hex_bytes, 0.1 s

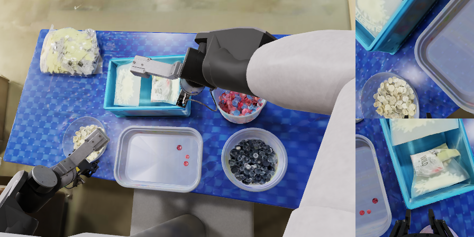R -145 724 259, -31 94 12, 36 -1 93, 31. L -445 778 96, -7 94 34, 63 31 -71, 32. Camera 869, -21 94 25, 98 22 0

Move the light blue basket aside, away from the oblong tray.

90A7908BA8688A57298B48008008008008008008B5
